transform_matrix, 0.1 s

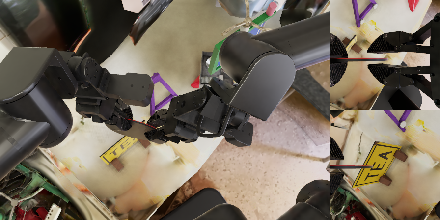R 327 -86 285, 35 37 -86, -68 73 3, 17. L 373 -43 305, -25 -19 -95, -68 73 4, 5. Camera 146 6 1040, 25 -18 -95, -57 -82 0
right matrix: -0.640 -0.684 0.351 0.327 -0.578 0.729 0.366 -0.086 -0.506 0.031 -0.862 0.285; gripper: 0.017
left matrix: -0.690 -0.679 -0.251 0.373 -0.654 0.733 -0.185 -0.043 0.310 0.036 -0.950 0.305; gripper: 0.005

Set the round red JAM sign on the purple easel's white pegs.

right matrix: -0.640 -0.686 0.346 0.319 -0.579 0.727 0.369 -0.093 -0.505 0.036 -0.863 0.302; gripper: 0.020
left gripper: 0.000
